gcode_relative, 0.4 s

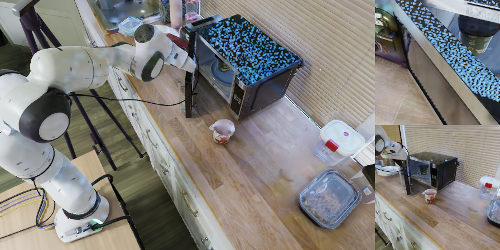R 601 244 232, 53 22 -82, 38 -92 0, 0. Camera 178 -485 983, 30 49 -82, 85 -53 0

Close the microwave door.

G91 G1 X48.7 Y-32.7 Z0.2 A0.0 B0.1 C-5.0 S0.0
